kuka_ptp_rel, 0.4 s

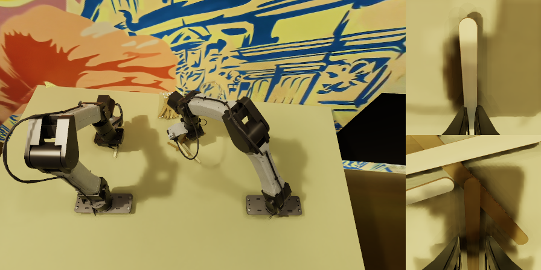R joints 47 129 96 -58 0 -66, 287 -5 14, -1 -2 -100, 92 40 -2, 22. L joints 0 92 46 -47 0 0, 231 311 21, -5 0 -100, 0 -100 0, 8. Camera -192 -32 925, 47 -2 -88, 1 -100 2

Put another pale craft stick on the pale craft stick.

R: PTP_REL {A1 -0.03, A2 -0.01, A3 -0.01, A4 0.07, A5 0.02, A6 -0.47}
R: GRIP(23.1)
L: PTP_REL {A1 0.05, A2 -0.09, A3 -0.12, A4 0.12, A5 -0.02, A6 0.05}
L: GRIP(6.0)
